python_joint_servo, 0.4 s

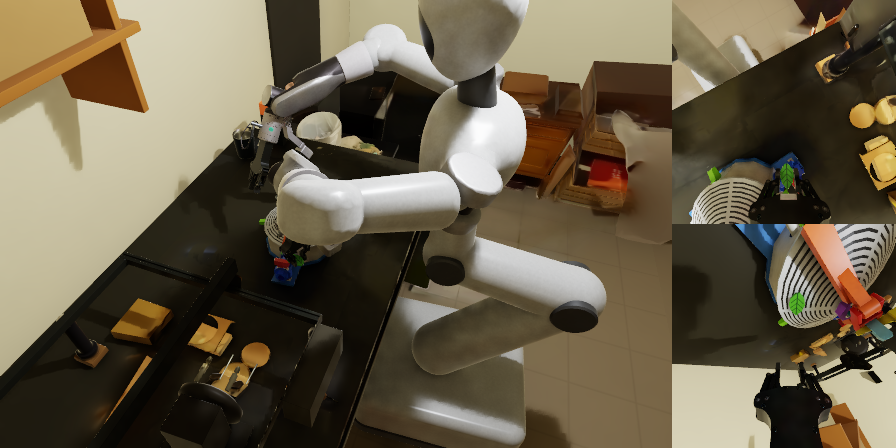R joints 97 21 -115 -59 -77 -43 -27, 558 -2 173, 13 58 -80, -72 61 33, 33. L joints -110 39 129 -104 34 -52 -39, 362 178 118, -3 1 -100, 52 86 -1, 24. Camera 44 879 976, 21 -69 -69, -96 -29 0
right.servo_j([1.692, 0.368, -2.014, -1.026, -1.337, -0.752, -0.463])
right.gripper.move(0.033)
left.servo_j([-1.928, 0.681, 2.251, -1.808, 0.602, -0.903, -0.686])
left.gripper.move(0.024)

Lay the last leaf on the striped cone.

right.gripper.move(0.032)
left.servo_j([-1.938, 0.614, 2.123, -2.007, 0.572, -0.691, -0.810])
left.gripper.move(0.000)
